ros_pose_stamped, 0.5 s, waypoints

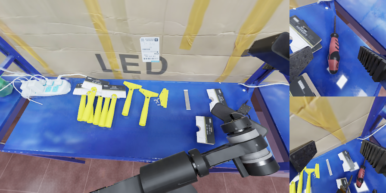R 588 -207 240, 69 -3 -73, -37 -88 -31, 79. L 452 -198 67, 36 -55 -75, -69 -70 18, 80. Camera 252 139 559, 51 5 -86, 3 -100 -3
right_pose: {position: {x: 0.5875, y: -0.2075, z: 0.2399}, orientation: {x: -0.899, y: 0.234, z: -0.361, w: 0.076}}
right_gripper: {position: 0.0794}
left_pose: {position: {x: 0.4522, y: -0.1984, z: 0.0674}, orientation: {x: 0.878, y: -0.325, z: 0.284, w: 0.208}}
left_gripper: {position: 0.0797}

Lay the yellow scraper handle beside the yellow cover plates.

right_pose: {position: {x: 0.5875, y: -0.2076, z: 0.2399}, orientation: {x: -0.899, y: 0.234, z: -0.361, w: 0.076}}
right_gripper: {position: 0.0798}
left_pose: {position: {x: 0.5104, y: -0.0260, z: 0.0634}, orientation: {x: 0.949, y: -0.200, z: 0.217, w: 0.107}}
left_gripper: {position: 0.0795}
